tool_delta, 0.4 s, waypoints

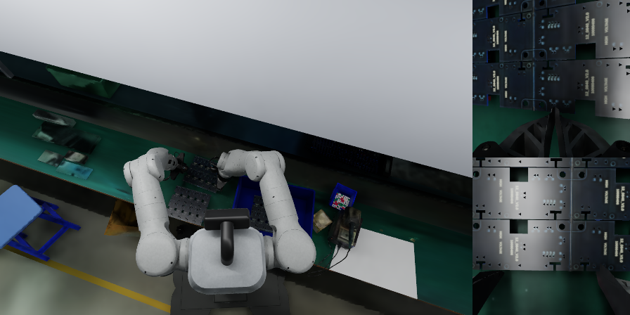R -67 1301 565, -18 98 6, 36 1 93, 82. L -261 1300 640, 30 92 25, -33 35 -88, 5. Camera 1321, 1 88 48, 100 -1 0

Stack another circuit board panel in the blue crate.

R517500485499503499500 L518496493499504501499
